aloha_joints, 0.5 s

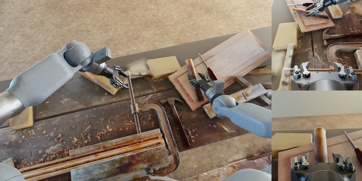R joints -23 14 -47 88 85 14 13, 579 -473 79, 89 0 -45, -2 -100 -3, 64. L joints -37 -66 79 -72 -58 21 54, 544 -69 219, -7 -59 -81, -99 12 0, 65. Camera 107 1 965, 45 -12 -88, -25 -97 0
[-0.651, -1.147, 1.375, -1.253, -1.015, 0.370, 0.946, 0.63, -0.394, 0.252, -0.824, 1.538, 1.492, 0.250, 0.223, 0.62]

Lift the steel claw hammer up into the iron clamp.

[-0.651, -1.147, 1.375, -1.253, -1.015, 0.370, 0.946, 0.65, -0.399, 0.119, -0.822, 1.703, 1.516, 0.235, 0.260, 0.62]
